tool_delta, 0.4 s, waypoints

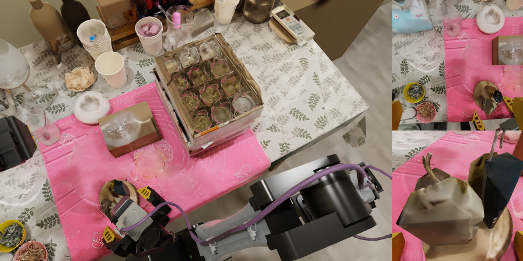R -159 666 81, -71 40 58, 63 -1 78, 93. L -305 393 126, -17 90 39, 91 -1 42, 93. Camera 685, 0 92 39, 100 0 0

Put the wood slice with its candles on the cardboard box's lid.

R501508519496499501500 L500500500
